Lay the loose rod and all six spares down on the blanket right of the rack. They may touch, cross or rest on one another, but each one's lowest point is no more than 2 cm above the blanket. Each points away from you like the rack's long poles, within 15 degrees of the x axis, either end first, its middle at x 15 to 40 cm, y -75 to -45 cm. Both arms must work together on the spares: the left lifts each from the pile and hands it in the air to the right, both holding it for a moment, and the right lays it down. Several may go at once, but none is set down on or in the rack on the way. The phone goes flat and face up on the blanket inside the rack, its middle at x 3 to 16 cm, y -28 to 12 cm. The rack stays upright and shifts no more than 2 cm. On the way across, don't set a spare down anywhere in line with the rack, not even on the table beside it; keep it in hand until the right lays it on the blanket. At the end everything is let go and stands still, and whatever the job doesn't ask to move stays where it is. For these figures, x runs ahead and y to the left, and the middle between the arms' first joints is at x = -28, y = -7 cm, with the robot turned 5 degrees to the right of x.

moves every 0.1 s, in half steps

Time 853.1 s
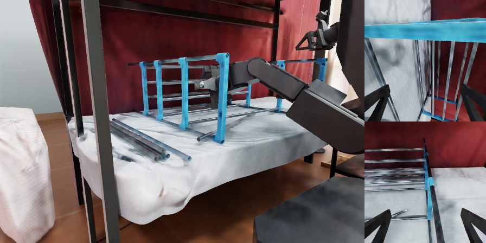C512 R635474497452536580586498552099e690525434 L523515449451534580484406530099e593530363

L524494512494506508500
L548488526490512515500
R487494505496492492500 L577478539487520522500
R472492512490482486500 L581466537485520531500e444502475
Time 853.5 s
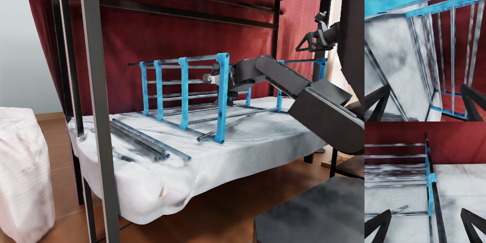C512 R633475496450541577583498555099e692522439 L533514455452536580498408540099e590530362

R455478529490474479500e572414655 L575442528486524537500e410498476
R449482535487470474500e631344707 L562426516487530542500
R448488537489464456500 L530392499495526545500
R446488535487464456500 L511370491498524548500
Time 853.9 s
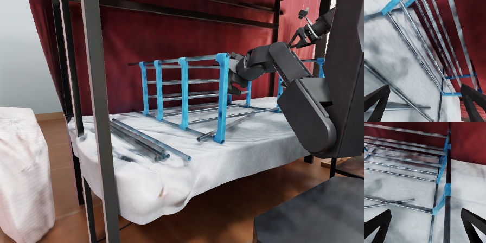C512 R623471501443559557566492574099e708495471 L542502456457533584529417548099e570527359

R437486520481466460500e511314630 L488352472500522552500
R449488513481472457500e497314605 L489352468502524550500
R463486504487472452500 L480358462502524550500
R455488491485474455500 L479370461497522547500
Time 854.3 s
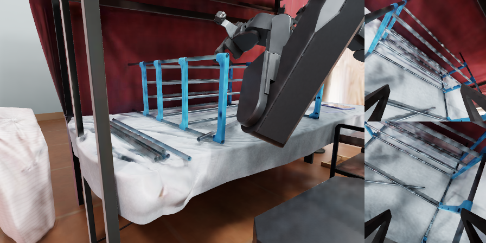C512 R610469498451581531542490590099e705461491 L538477449461524589561434544099e538514359

R454492478483474454500e441328549 L457402457490516542500
R457486477486476454500e430332534 L442424461486516537500e415418440
R454484478488476455500 L409474456475506522500e451440407
R442488467485472455500 L386502457472498515500
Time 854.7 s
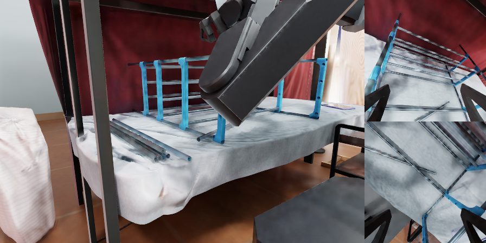C512 R602467491475596511519494598099e691430497 L527465442468527591579455541099e520497348

R441490469485472455500e385362493 L363530455464492514500
R445486474487474456500 L352546457459488510500
R443496477491474464500 L349546458459488510500
R439514472491472471500e383430469 L352548457460490509500
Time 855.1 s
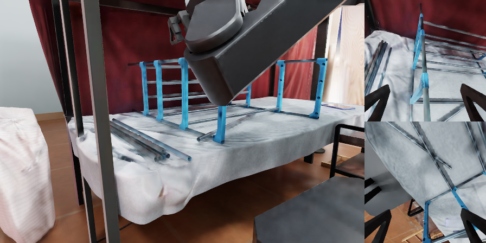C512 R592467482501600495495505600099e670410495 L503472435463546581582476551099e515483330

R439542465492468480487e394468477 L356556458461490507500
R435552467499464492487 L364564461462490502500
R433578456495460504480 L384582470465494498500
R432604450494458508488 L397596477466494496500
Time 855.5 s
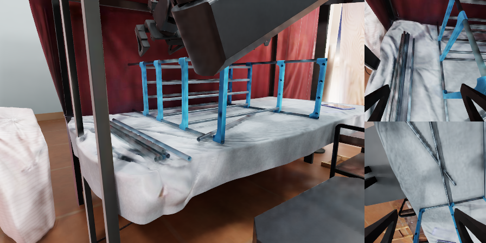C512 R578477474504600494466507594076e652410492 L481485429460563566582493556099e512473323

R435614442493456510481e413548488 L420620488470496491492
R432610440494456513488e410544479 L432624496475498490492
R437606451500456510480 L441632498476498488490
R435612447495458511487 L447640502478496487495
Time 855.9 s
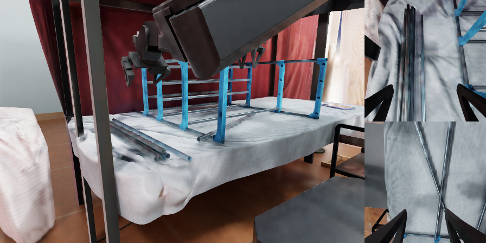C512 R566494464495600492439504579054e638419490 L471506428465575556583498555089e511474327

R442606450493462510480 L450626502479496488492
R446590455496468509488 L454612502481498489495
R457568470498476506492 L460584499486496492500
R467554474498482503500e465556480 L467566499490496493500
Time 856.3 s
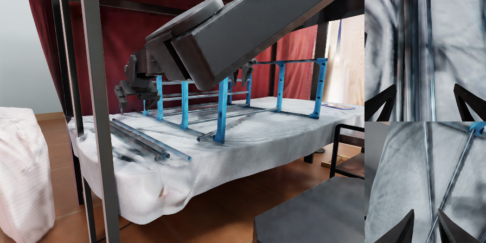C512 R555512454490599486419500559033e626433486 L463529429470584546584500555081e510479336

R481534489500492503500e482538490 L481536499493498495500
R490514490 L488514499
R495498497 L495498504
R494498498 L497498505
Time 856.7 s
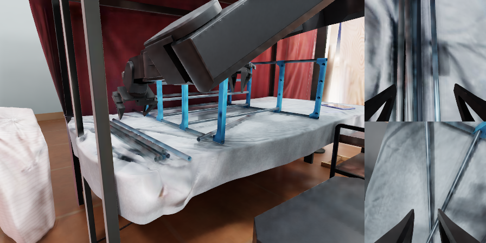C512 R555516453491598485418501558033e624437485 L462532428471585544583500555081e510480338

R494498498 L498498503
R494498498 L498498503
R494498498
R495498497
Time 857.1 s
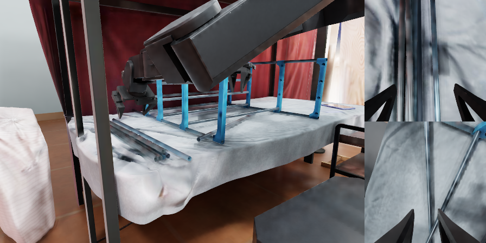C512 R554516453490598485419501558033e624437485 L461532429471585544583500556081e510480338

R497498498
hold
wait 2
R496530499504498498500 L500510500496500509500
R491560499506496495500 L500518500491500516500
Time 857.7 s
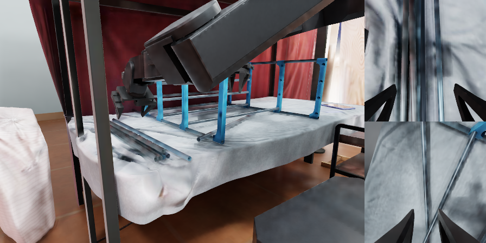C512 R552517454489599488418498557033e623439483 L460533428467585541583505556081e510480339

R491598491507496490500 L513528506489502516500
R499626492509498487500e464590465 L513532506486502520500
R503618495506500487500e474588467 L518532510486504520505
R502598494501502491500 L519530511487504518505
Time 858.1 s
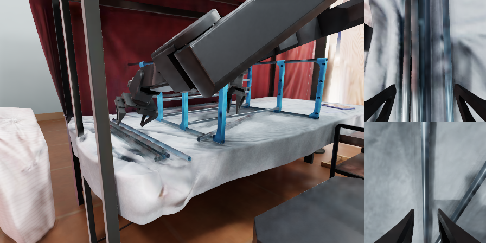C512 R551536452495600493416500555033e616451478 L459539427455583532580522556082e511482342

R498566503 L516526511493504510500
R502556504 L513524509
R513552502e501542491 L503524502
R516546499e506540495 L500526497
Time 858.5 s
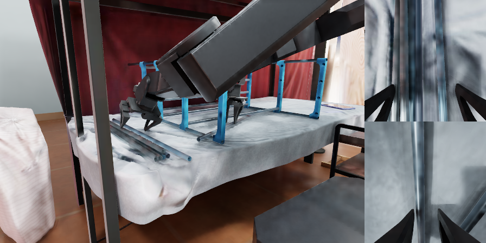C512 R550546453496600495416499554033e614458474 L461543430451582531580527554085e512485344

R509526491496502499487 L500528493
R504510498498502499487 L503524495
R504504498498500499474 L502514497
R505506496498500499481 L502512494
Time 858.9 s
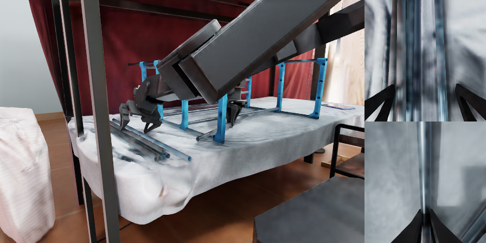C512 R550548453496600495416499555011e614460474 L461545430451581531580527554085e512486345

R505506496498500499489 L503512495
R505506496498500499489 L503512495
R505506496498500499489 L502512494
R506504495498508499490 L503512495
R506502495498516499490 L502512494
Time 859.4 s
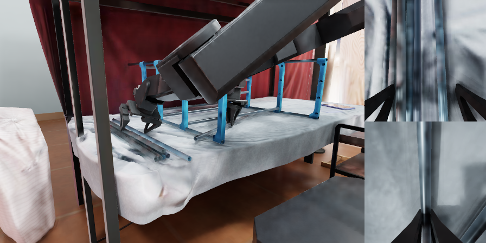C512 R549548453496600496419499558011e615461474 L461545430451581531580527554085e512486345

R511502491498522499490 L503510495
R514498488496526499490 L503510495
R517494493496528499490e538532522 L503510495
R517492500497530500490e541532521 L503512495
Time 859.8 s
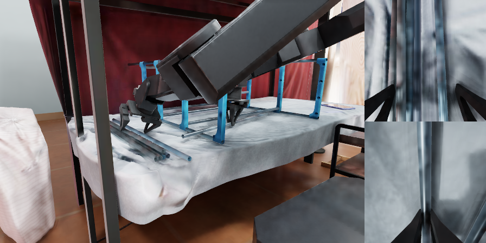C512 R550547451495600497432499573011e618464475 L461545430451581531580527554085e512486345

R519472491497528498490 L503512495
R523448492503524492490 L503512495
R523410492506520492490 L502510494
R529384493508518489490 L503510495
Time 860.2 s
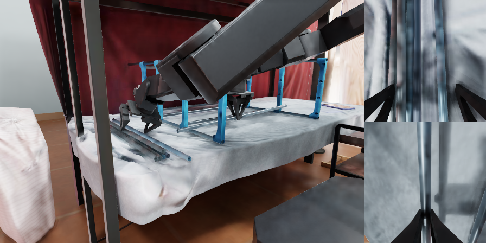C512 R555538448505600500448503585011e622464479 L461545430451581531580527554085e512486345

R538362502508520496490 L502510494
R552360502506522502490e540406550 L503512495
R583370500501524506490e565406560 L502510494
R599372508505524511490 L502510494
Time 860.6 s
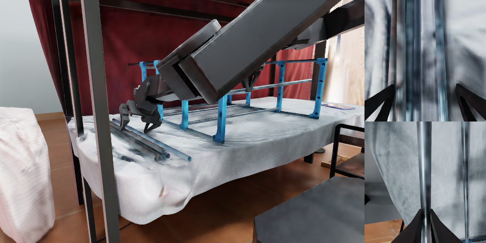C512 R563515448505600502465500594011e628451486 L461545430451581531580527554085e512486345

R608388510499528512490 L502510494
R603390516498530513490e602420549 L503510495
R580390556501532513490e603406541 L503512495
R563396588504534512490 L503510495
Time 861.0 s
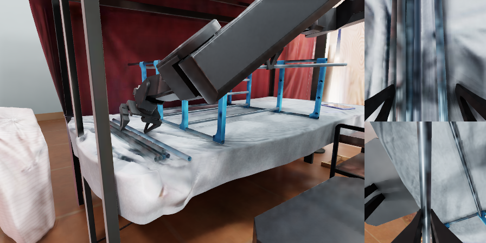C512 R582495451500600498487502599011e646439495 L461545430451581531580527554085e512486345

R546414623504544508490 L503512495
R537418638502548504490 L503512495
R532420649504550505490e591416503 L503512495
R530418660507552505490e584418495 L503512495
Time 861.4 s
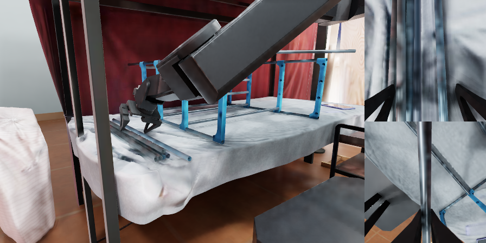C512 R589479478495600499521502598011e667426499 L461545430451581531580527554085e512486345

R554438657506550502490 L503512495
R567460649502548501490 L503512495
R591482642500544500490 L502510494
R602490640503542500490e592474487 L503510495
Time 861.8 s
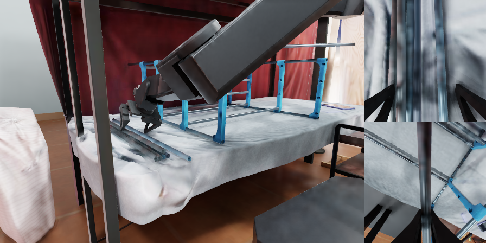C512 R599473501494600502544501590011e680421498 L461545430451581531580527554085e512486345

R613498635503540500490e589476484 L502510494
R617500636503540500490 L503512495
R617502633502540501490 L503512495
R618506634502540501490 L502512494
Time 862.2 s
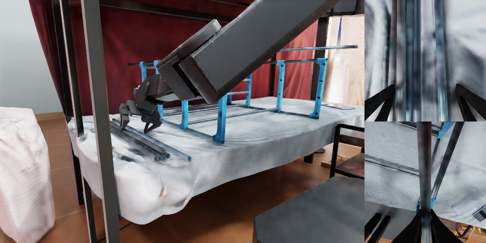C512 R621474528495600503565501576011e695419495 L461545430451581531580527554085e512486345

R615508629503540500490 L503512495
R615512625501540498490e527492490 L503510495
R596516599498532499490e513488492 L503510495
R586506580500528497490 L503512495
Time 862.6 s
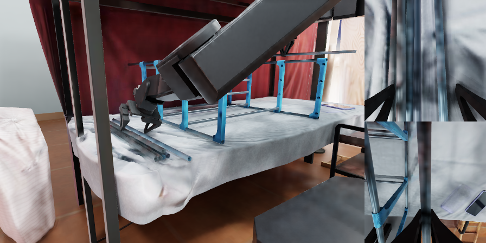C512 R638478548497600504579500562011e699420495 L461545430451581531580527554085e512486345

R550484550503518502490 L503512495
R530484523503510502490 L503512495
R517488507 L502512494
R514488505 L503510495
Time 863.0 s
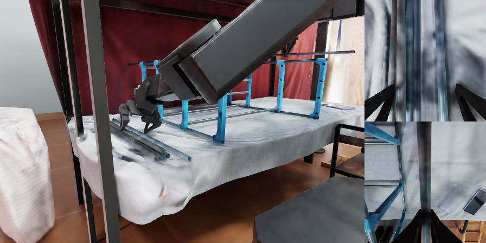C512 R641478551496600505582500558011e699419494 L461545430451581531580527554085e512486345

R515488506 L503512495
R515488506 L503510495
R512490504 L503512495
R507496500 L503512495
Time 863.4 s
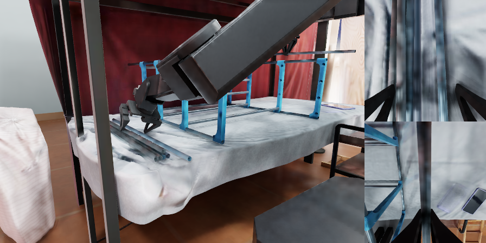C512 R643477552496600506582500557011e700419494 L461545430451581531580527554085e512486345

L503510495
L503510495
L503512495
R502536501 L502506497
R502576501 L501500498
R505626493 L501494498502500494500
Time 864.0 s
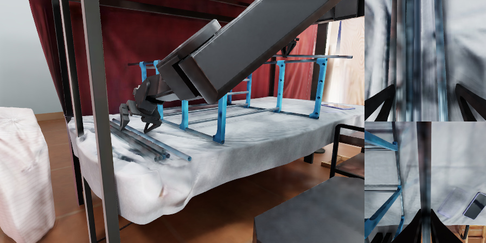C512 R642482554494599509583500556011e700421495 L461545430451582531580527554085e512485345

R508660489492500494490 L501492498505500489500
R506662487492500494490 L500488497513500482500
R501654491495500497490 L495484494517498480500
R497652490 L494484491515498479500
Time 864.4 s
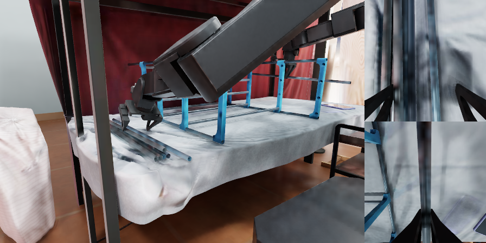C512 R645510554494599508583500555011e697434497 L463544432464585539583511554085e512485344

R488654486493496495490 L492488487515498479500
R486650485493496495490 L487492481509496487500
R491642489 L483494479505494493500
R497612490e461576500 L492494487
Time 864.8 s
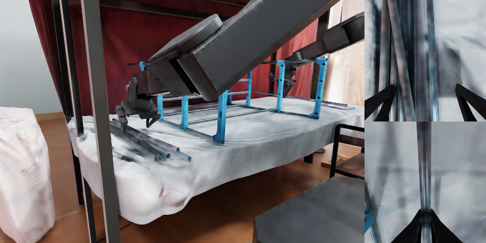C512 R645535553495600507582500557011e690446498 L463543431471585544584500555085e511484342

R495588489e468566497 L492496490
R487560494 L497496493
R482546495 L502498497
R483532493 L510498502
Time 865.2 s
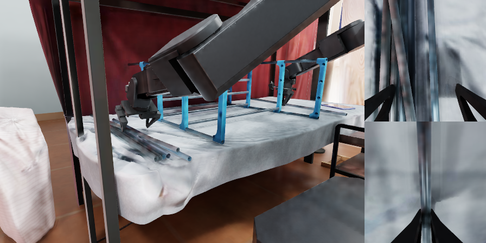C512 R646545554496600506583500556011e687454498 L463543431471585543583500556085e512484342

R484528489 L517496507
R485520490498498499521 L521500508
R482518487497498500521 L527502514
R483496486499498502518 L527502514
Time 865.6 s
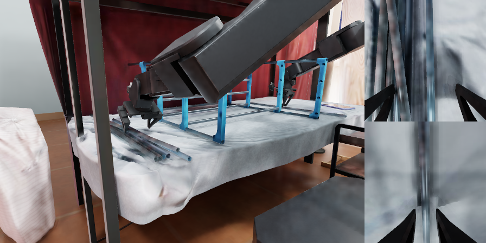C512 R646546554496600506583500555028e686454498 L464544431470585543582500557085e512485342

R488476486 L524500514
R503444482500502503507 L524500514
R529414493504510505507 L526502516
R562410495507516507516 L522502510
